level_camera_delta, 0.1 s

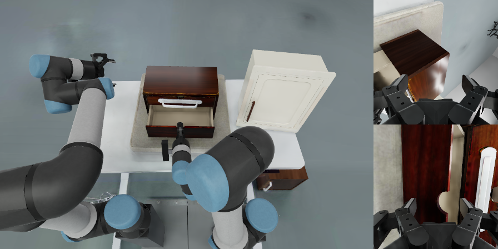R -22 888 512, -5 46 88, -3 -89 46, 70. L -306 687 680, 59 63 51, 2 -64 77, 85. Camera 1050, 1 85 53, 100 -1 0

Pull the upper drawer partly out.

R500453502488506500499 L500500500500500500501
